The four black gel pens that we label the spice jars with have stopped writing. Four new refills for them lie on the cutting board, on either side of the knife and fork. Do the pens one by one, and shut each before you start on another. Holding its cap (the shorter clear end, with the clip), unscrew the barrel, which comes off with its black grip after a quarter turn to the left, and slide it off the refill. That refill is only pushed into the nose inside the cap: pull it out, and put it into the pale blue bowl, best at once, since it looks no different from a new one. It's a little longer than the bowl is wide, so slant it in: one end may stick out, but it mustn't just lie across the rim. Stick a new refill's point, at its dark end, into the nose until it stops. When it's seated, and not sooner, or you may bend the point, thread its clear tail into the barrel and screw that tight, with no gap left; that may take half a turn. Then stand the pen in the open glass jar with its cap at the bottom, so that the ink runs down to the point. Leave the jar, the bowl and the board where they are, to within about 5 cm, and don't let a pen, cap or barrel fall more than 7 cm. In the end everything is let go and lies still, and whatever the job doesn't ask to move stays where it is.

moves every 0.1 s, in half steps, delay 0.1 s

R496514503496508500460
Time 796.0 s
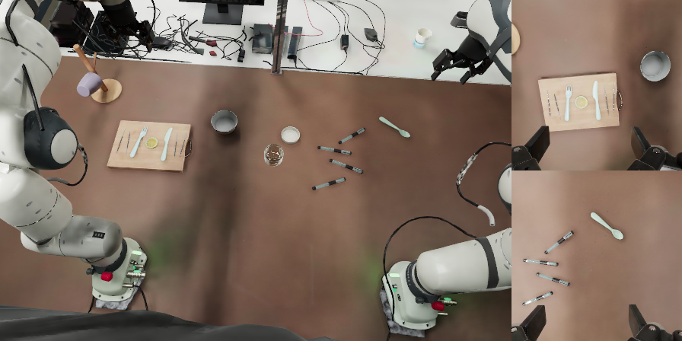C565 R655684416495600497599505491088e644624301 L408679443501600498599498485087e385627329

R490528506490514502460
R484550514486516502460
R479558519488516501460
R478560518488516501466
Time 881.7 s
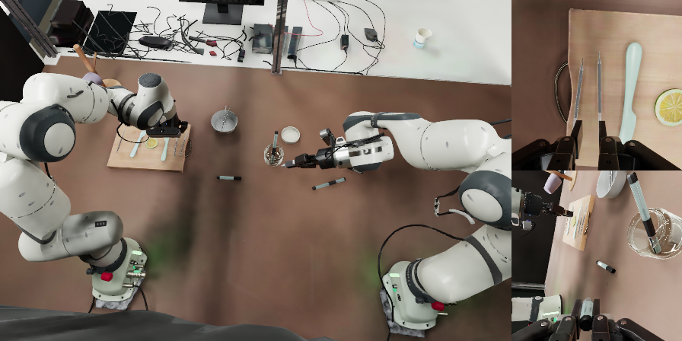C565 R534751376411545505545587520014e626628308 L420772421499600504400499500021e382630336

L490518493496500498500
L493514496
L496512496497500501500e483506512
L493512496e482508513
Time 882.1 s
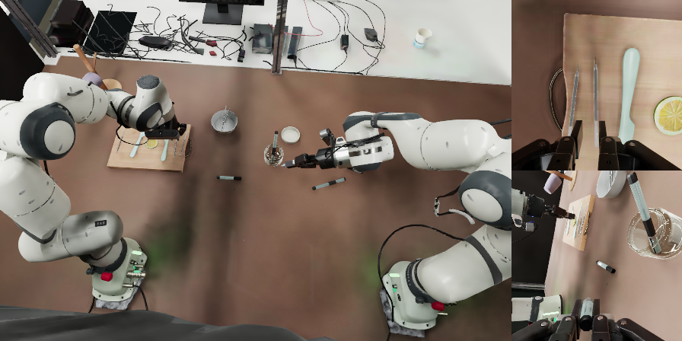C565 R534751376411545505545587520014e626628308 L418775419500600502400500500021e381631337

L490514497497500501500
L494510499
L503504499
hold
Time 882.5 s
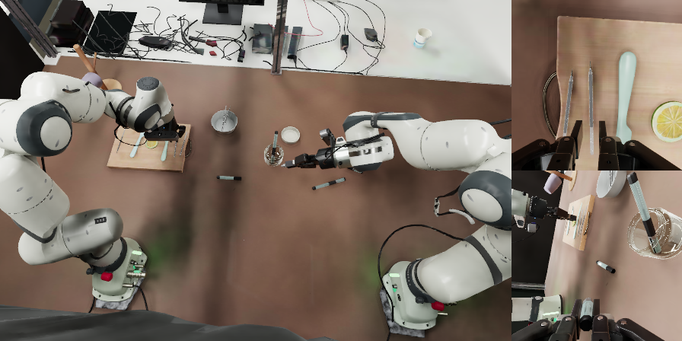C565 R534751376411545505545587520014e626628308 L417777418500600500400500500021e379632339

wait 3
L500514500498498499494
L499526497498500499494
L501536498500500500495
L502534501
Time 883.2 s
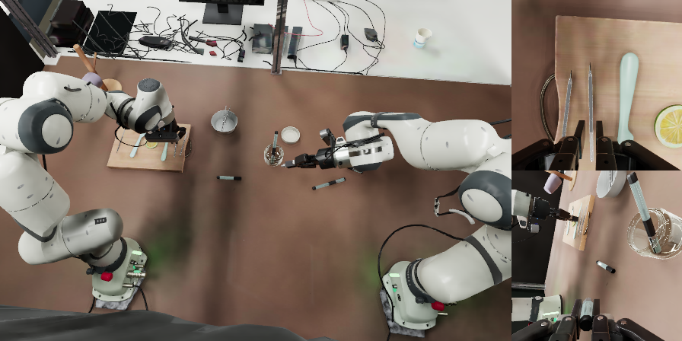C565 R534751376411545505545587520014e626628308 L417781418500600499400500500015e378633341

L502520501
L499510502
L496504503
L500504500
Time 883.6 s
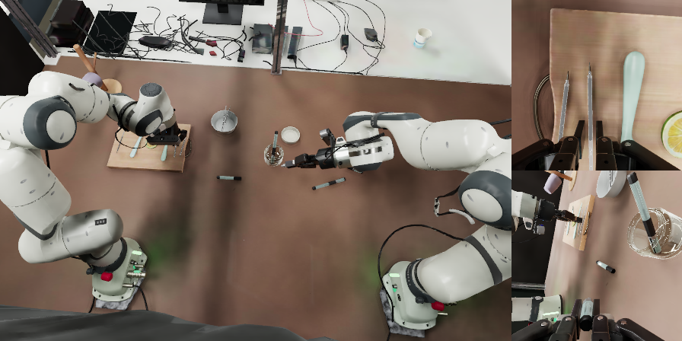C565 R534751376411545505545587520014e626628308 L417784418500600500400500500015e378635344

L503506499
L503506499
L503508499499500497486
L501508498499500497486e489506508
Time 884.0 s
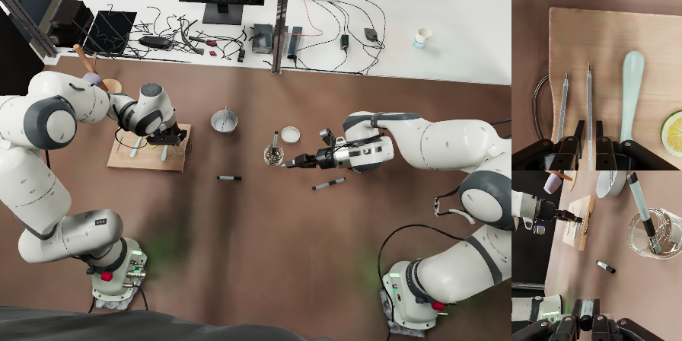C565 R534751376411545505545587520014e626628308 L417784418499600500400499500015e378635344

L501508498498500499488
L500500500500500500500
L500500500
hold
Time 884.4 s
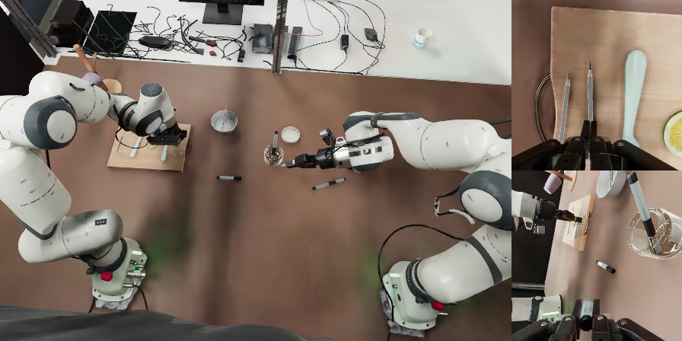C565 R534751376411545505545587520014e626628308 L417784418500600500400500500003e378635344

hold
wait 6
L511482492496488500498
L522466487491478500498
L546462480491474500498
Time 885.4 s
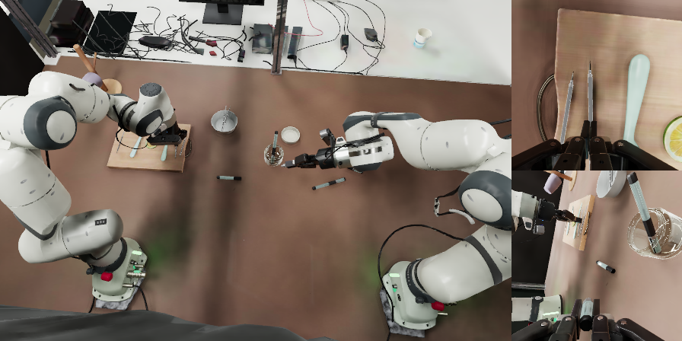C565 R534751376411545505545587520014e626628308 L419783417501600498400501494003e379635344

L559474476491474500498
L566488470492474498498
L563486473492472498498
L561484477492472498498
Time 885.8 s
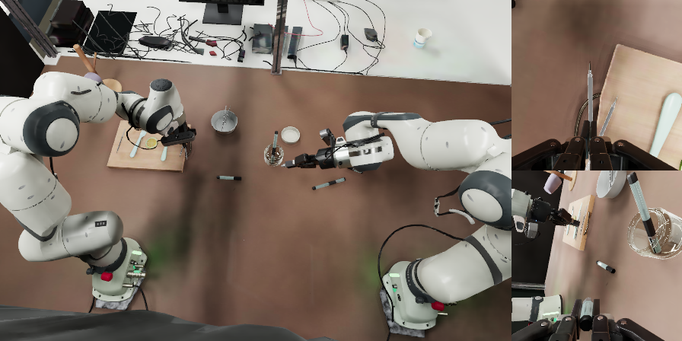C565 R534751376411545505545587520014e626628308 L429779412502600493403500477003e382633341

L563484473492474498498
L565486472492474498498
L563486473490474497498
L563486473491474496498
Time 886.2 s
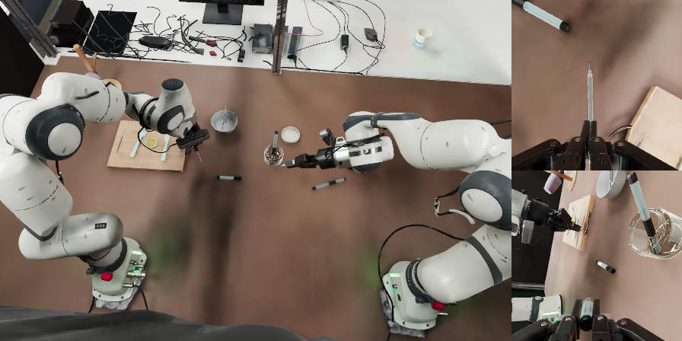C565 R534751376411545505545587520014e626628308 L443776405506599487410500455003e386633340

L564488474494474495498
L565490472494474495498
L565492472494474495498
L564492474494472495498
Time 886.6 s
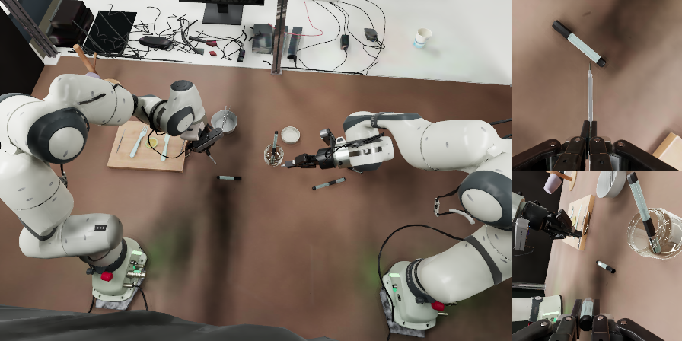C565 R534751376411545505545587520014e626628308 L457773399512598484421500439003e389633339

L566492475494472495498
L568490471494474495498
L567490473495474493498
L566490475495474493498
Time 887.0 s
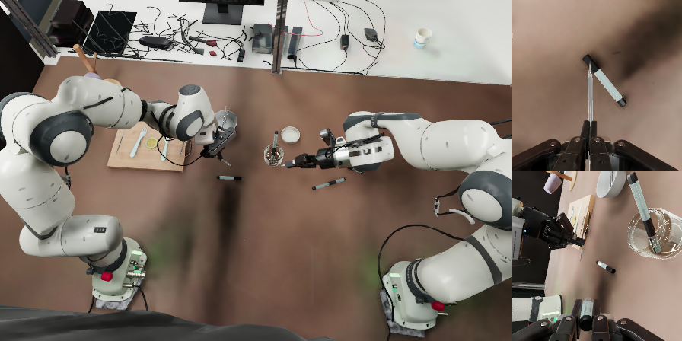C565 R534751376411545505545587520014e626628308 L468772394518597483433500426003e391633339

L565492472495474493498
L565492472495474493498
L565492472497474492498
L565492472497472492498
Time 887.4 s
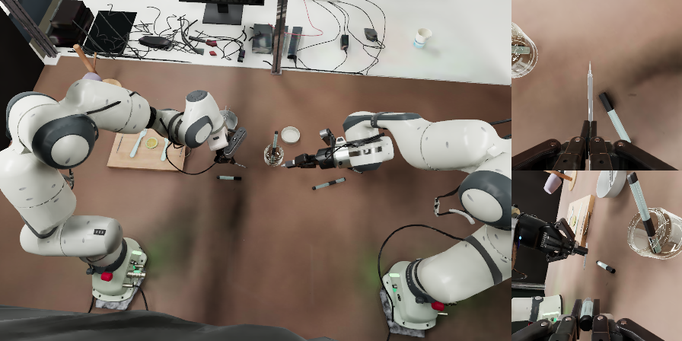C565 R534751376411545505545587520014e626628308 L482770388527595483449499414003e394633339

L566492470497472492498
L568492471497474492498
L564492474497476492498
L539496484498484495498
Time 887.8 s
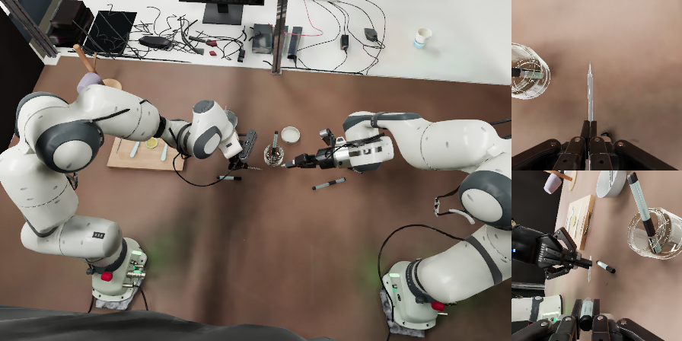C565 R534751376411545505545587520014e626628308 L495768382535593488467500406003e398634338

L532492489498486495498
L532490494498484495498
L540488487500486496498
L533492487500490496498
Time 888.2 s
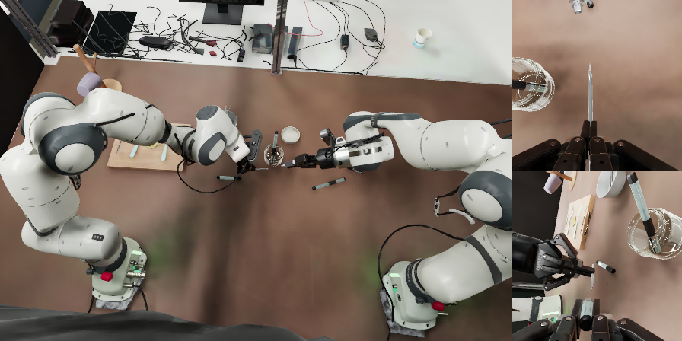C565 R534751376411545505545587520014e626628308 L502767379540591491479500402003e400634337

L534484499498484495498
L542474501497476492498
L536480495500486496498
L513492496
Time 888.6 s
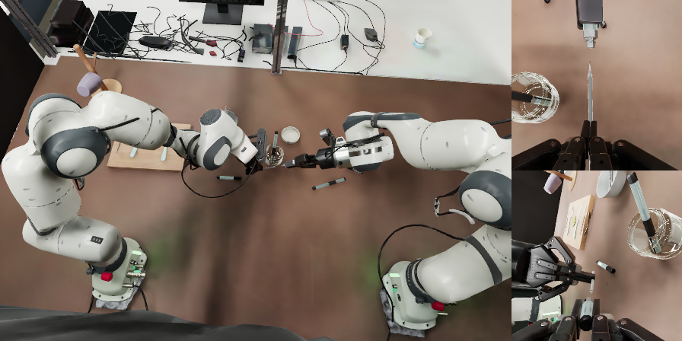C565 R534751376411545505545587520014e626628308 L511763377545589496492500400003e403634336

L496500504
L497500505
L504498497
L503498499
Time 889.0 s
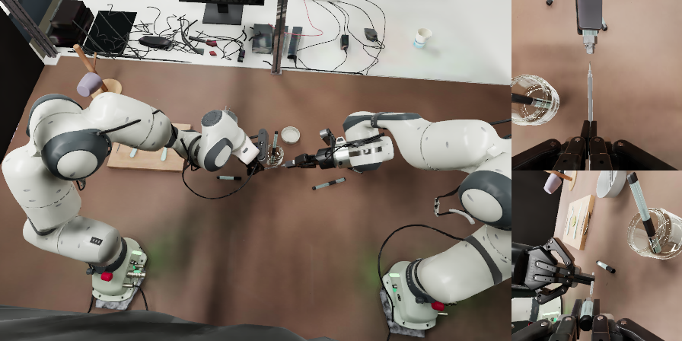C565 R534751376411545505545587520014e626628308 L511763377545589497493500400003e404634335

hold
hold
hold
hold
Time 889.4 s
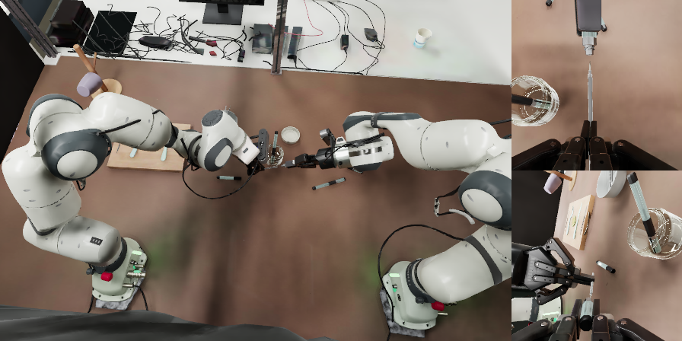C565 R534751376411545505545587520014e626628308 L511763377545589497493500400003e404634335

hold
L500498500
L500496500499498497498
L504494500
L510494498
L517494497
L519492498
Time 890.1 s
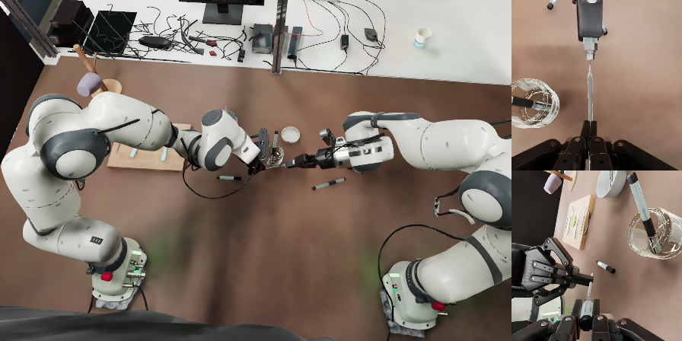C565 R534751376411545505545587520014e626628308 L512762377545589497493500400003e403634335

L518492500
L520492501
L527488500
L527488500
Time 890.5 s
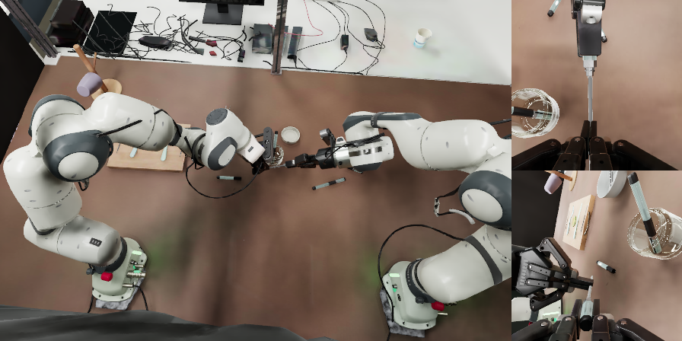C565 R534751376411545505545587520014e626628308 L517760377546589497494500400003e405634335

L515492501
L513494500
L515494501
L521490499
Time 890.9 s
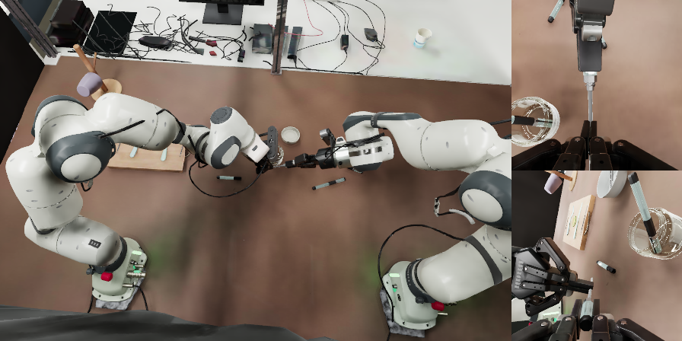C565 R533751376411545505545587520014e626628308 L520758376545589497494500400003e406634334

L513494500
L511496501
L511494501
L516492499
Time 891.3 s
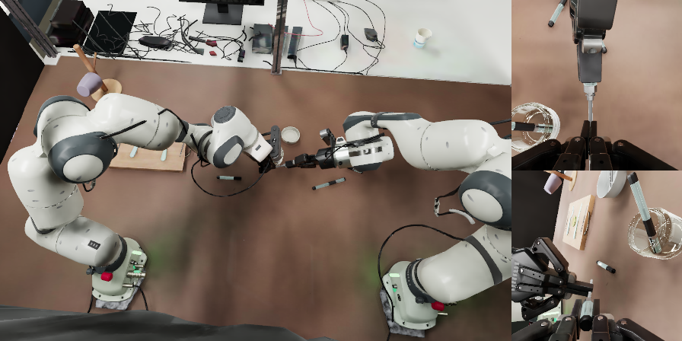C565 R534751376411545505545587520014e626628308 L522757376545589497494500400003e407635334

L516492499
L513494500
L509494500
L509494500
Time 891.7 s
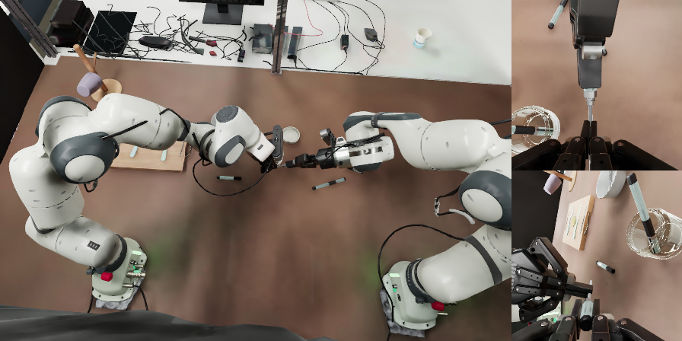C565 R534751376411545505545587520014e626628308 L523757376545589497494499400003e408635334

L509494500
L509494500
L509494500
L509494500
L507494499
L507494499
L507494499
L507494499
R496500498 L507496499
R496500498 L507496499
R496500498 L507496499501500498526
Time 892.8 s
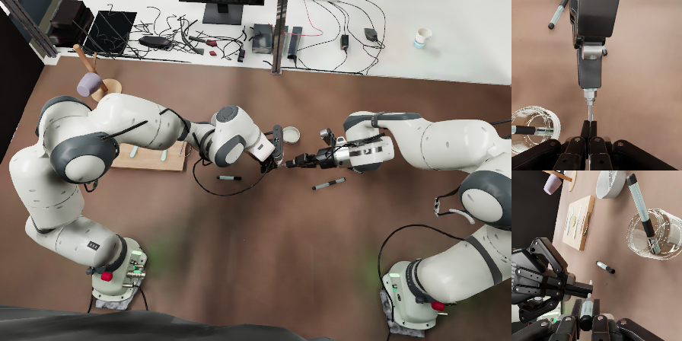C565 R534751377411545505545587520014e626628308 L523757376545589497494500400003e408635334

R496500498 L505496498501500498526
R496500498 L503498499500500500524
L485512499498500504514
L467518508501500507500
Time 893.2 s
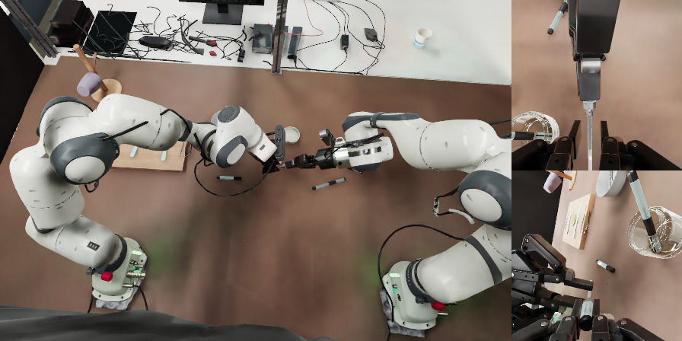C565 R533751376411545505545587520014e625628308 L525755376546589497494500400027e408635334

L453526504502500514500
L433534505502500519500
L432532506502500519500
L428534505503500517500
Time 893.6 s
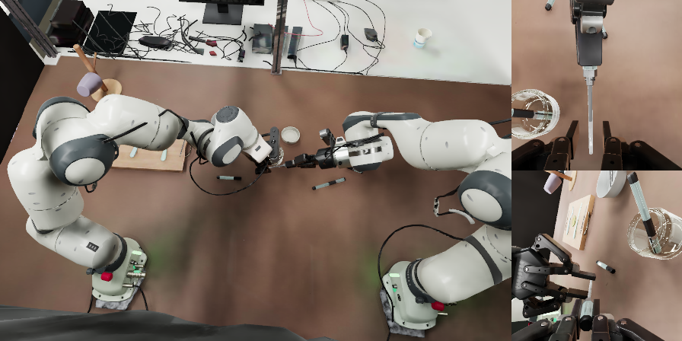C565 R533751376411545505545587520014e626628308 L518760377539592497494500400029e408634333

L428536506503500517500
L429534503503500517500
L428532505502500519500
L430532505502500519500
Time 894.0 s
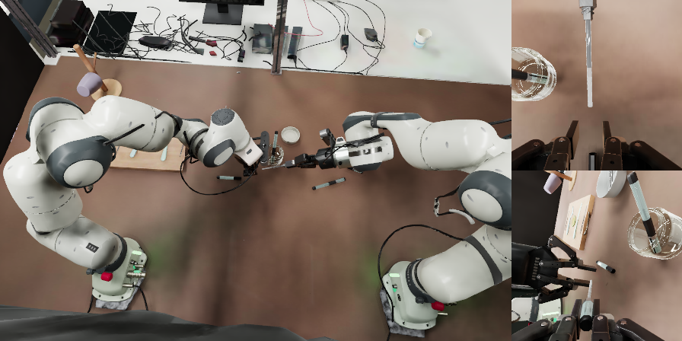C565 R533751376411545505545587520014e626628308 L503767378527596498493500400029e406633331

L428534505501500516500
L428534505501500516500
L428534505503500517500
L456518503502500510500
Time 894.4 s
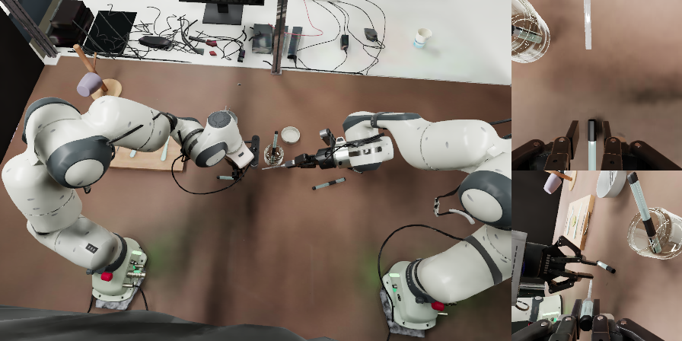C565 R533751376411545505545587520014e626628308 L491773378517599498493499400029e406632331

L463516502502500510500
L456518503501500512500
L451522505501500512500
L470514501
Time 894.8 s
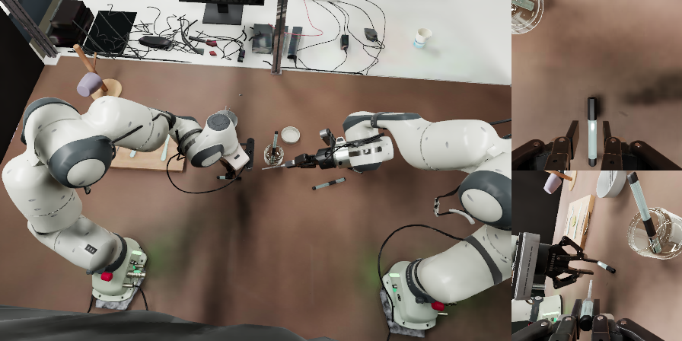C565 R533751376411545505545587520014e626628308 L482777379508600499493500400029e406632331

L480518499500500504500
L485520499501500507500
L484524501501500507500
L487520503
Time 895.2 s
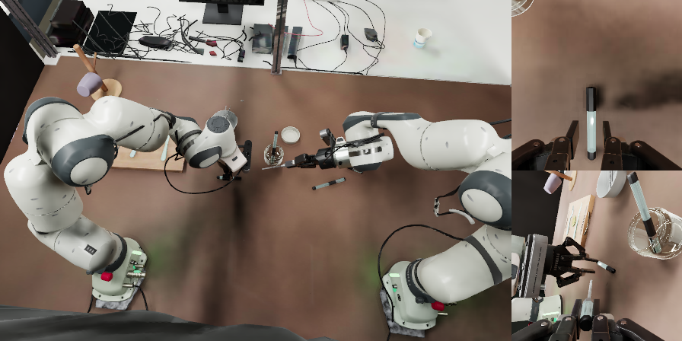C565 R533751376411545505545587520014e626628308 L479780379505600500494500400029e406633332

L486516502500500504500
L486516502
L487516500500500504500
L487514503500500504500
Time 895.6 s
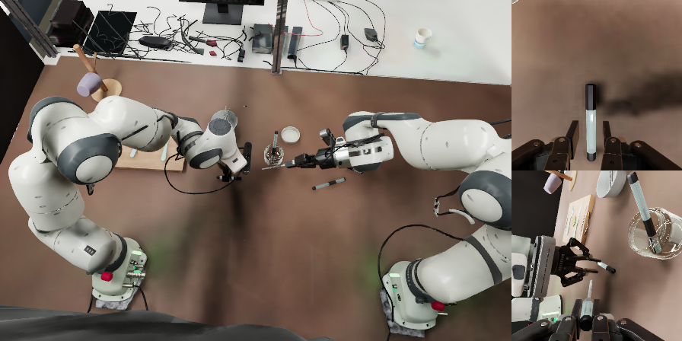C565 R533751376411545505545587520014e626628308 L478783379502600500494500400029e408634333

L489510504
L493506501
L492504498
L491504500
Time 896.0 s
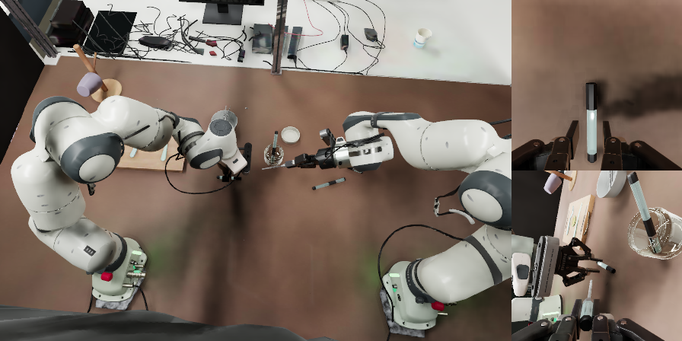C565 R533751376411545505545587520014e626628308 L477784379501600500494500400029e408635334

L491502500
L491502500
L494502499
hold
hold
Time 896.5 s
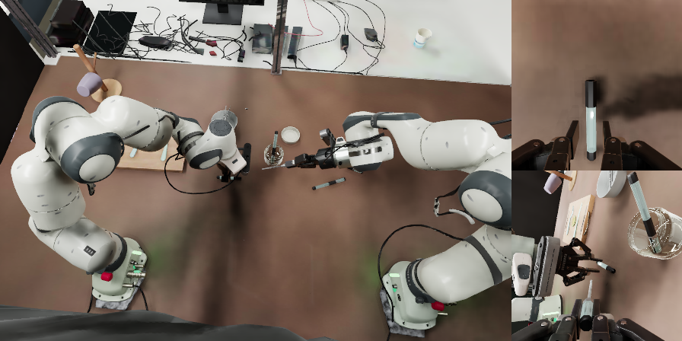C565 R533751376411545505545587520014e626628308 L476785379501600499493500400029e408635334

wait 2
L498512499
L496524500
L497532501
L502532501
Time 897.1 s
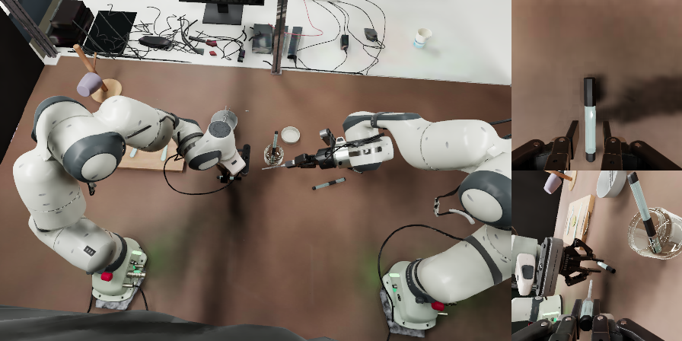C565 R533751376411545505545587520014e626628308 L475787379500600500494500400029e409636335

L504516502502500501471
L504504502502500501471
L502500501500500500474
L500500500499500502485
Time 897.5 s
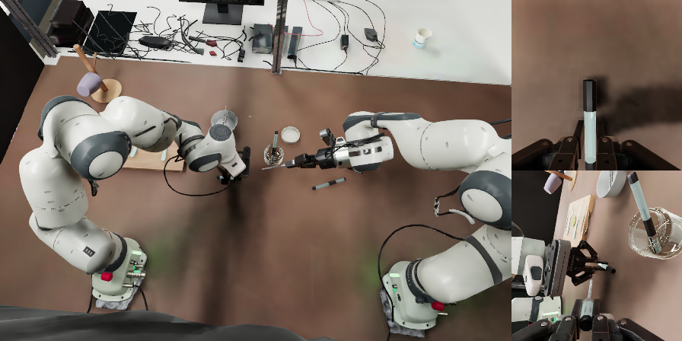C565 R533751376411545505545587520014e626628308 L476791379501600500493500400014e411638337

L500500500499500502488
L500500500499500502488
L509478500498500486488
L516456499498500472490
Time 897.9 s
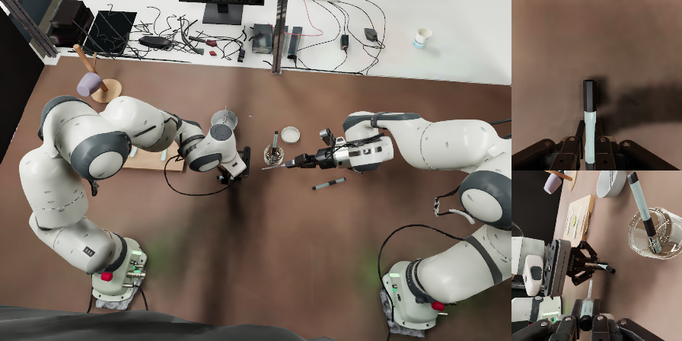C565 R533751376411545505545587520014e626628308 L476790380501600500494500400012e410637336

L533442496499502466490
L552444490497502470490
L579450486495502469490
L573452492496502467490
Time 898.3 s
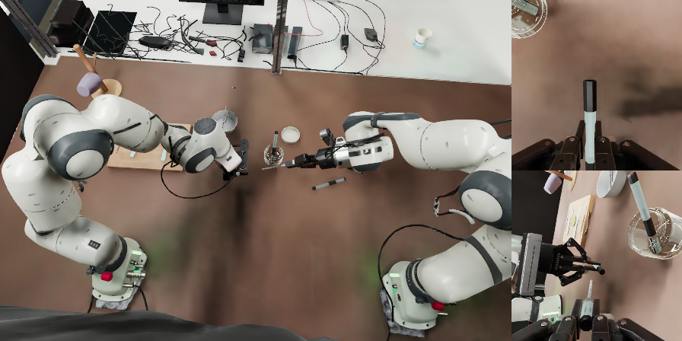C565 R533751376411545505545587520014e626628308 L485779379523597500493501400012e403634335

L557462497496500467490
L550468494496500467490
L530484495496502480490
L509494496499502493490
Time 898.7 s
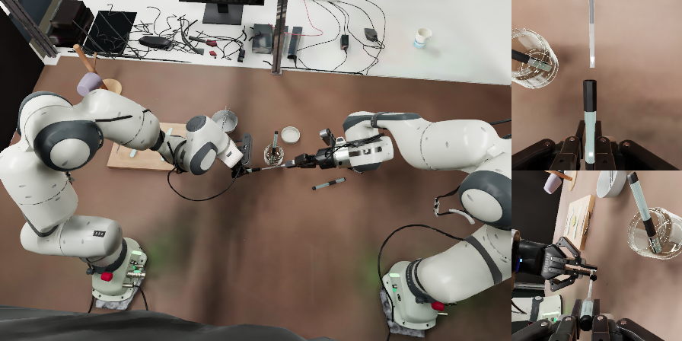C565 R533751376411545505545587520014e626628308 L497771379544590498493501400012e397634339

hold
L504496497
hold
hold
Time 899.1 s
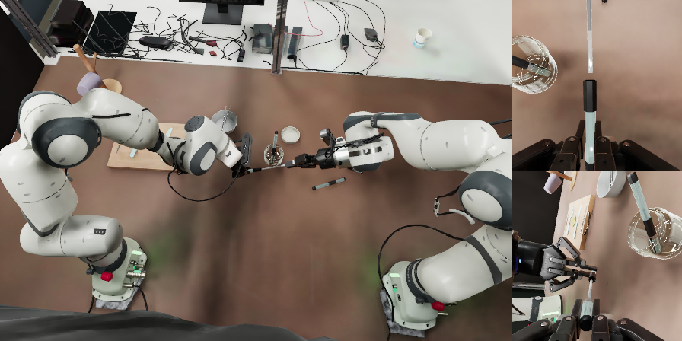C565 R533751376411545505545587520014e626628308 L498771378545589497493501400012e396635341

L501498498
L502496496498498499490
L509494496
L515492496
L523488498
L524488501
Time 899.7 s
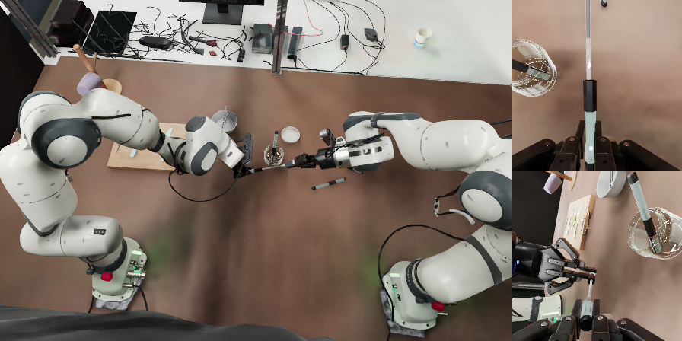C565 R533751376411545505545587520014e626628308 L499770377546589497494500400012e396635340

L536482500
L547478499
L558472495
L553474497
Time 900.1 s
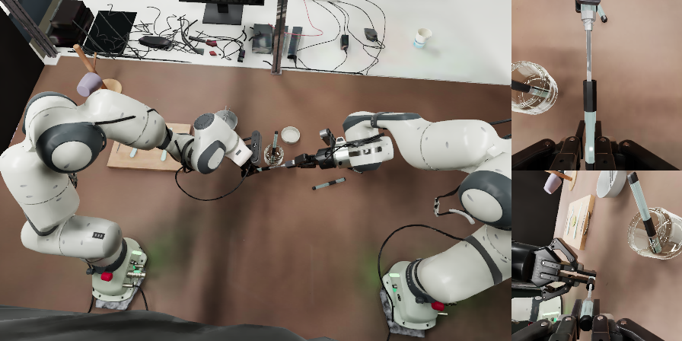C565 R533751376411545505545587520014e626628308 L508765377546589497494500400012e400635338

L529486501
L523490503
L523490503
L522490500
